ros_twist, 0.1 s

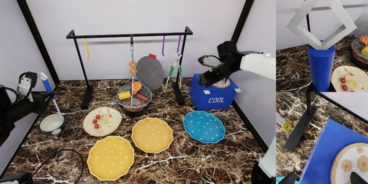R 472 -346 182, 59 12 -80, 43 -88 18, 80. L 309 366 250, 90 -35 -24, -36 -93 0, 18. Camera -173 13 659, 76 -1 -65, -2 -100 -2

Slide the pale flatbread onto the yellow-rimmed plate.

right_twist: {linear: {x: 0.176, y: -0.159, z: 0.019}, angular: {x: 0.31, y: 0.24, z: -0.89}}
right_gripper: {position: 0.086}
left_twist: {linear: {x: 0.000, y: 0.000, z: 0.000}, angular: {x: 0.00, y: 0.00, z: 0.00}}
left_gripper: {position: 0.011}
